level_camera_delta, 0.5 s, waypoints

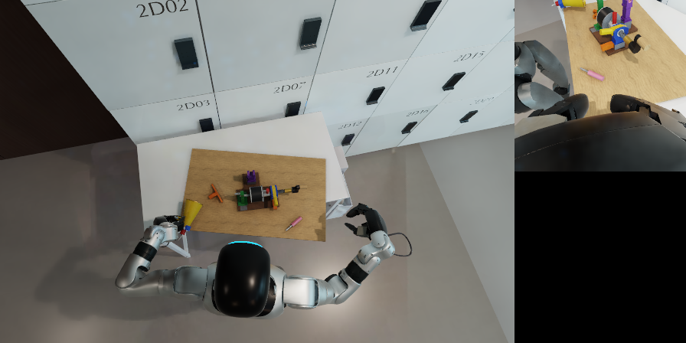R 315 1024 226, -79 58 21, 30 6 95, 22, tips -27 71 135, -26 99 127, -55 42 57. L -257 1115 249, 58 60 56, -81 50 31, 12, tips 24 72 126, 29 93 125, 56 43 50. Camera 1181, 1 93 36, 100 -1 0

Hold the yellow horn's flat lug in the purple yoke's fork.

R500500500500500500506t500501500 L502506500500501499488i500500500
